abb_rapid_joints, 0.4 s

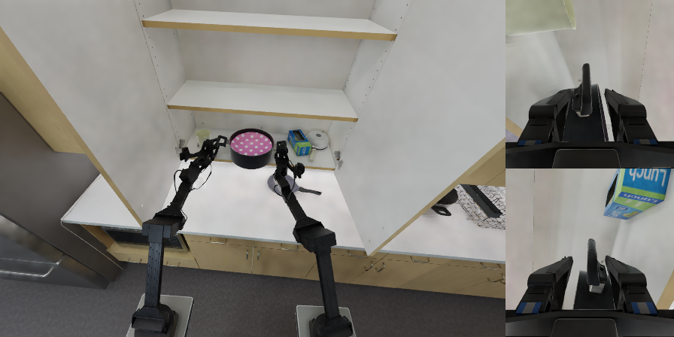R joints 20 43 -38 75 -31 4, 735 -157 442, 98 -20 3, -1 -20 -98, 45. L joints -3 43 -40 71 -15 -149, 749 189 442, 95 -30 0, -6 -19 98, 46. Camera -75 -11 1087, 71 1 -71, 4 -100 3
T_ROB_R: MoveAbsJ [19.6,43.3,-37.9,75.1,-31.3,4.1], vmax, fine, tool0;
T_ROB_R: g_MoveTo 45.3;
T_ROB_L: MoveAbsJ [-3.1,42.9,-39.8,71.3,-15.3,-149.2], vmax, fine, tool0;
T_ROB_L: g_MoveTo 45.7;

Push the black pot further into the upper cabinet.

T_ROB_R: MoveAbsJ [21.6,33.7,-19.0,63.6,-36.2,18.4], vmax, fine, tool0;
T_ROB_R: g_MoveTo 46.0;
T_ROB_L: MoveAbsJ [-2.6,32.1,-18.8,45.7,-21.2,-122.1], vmax, fine, tool0;
T_ROB_L: g_MoveTo 46.1;
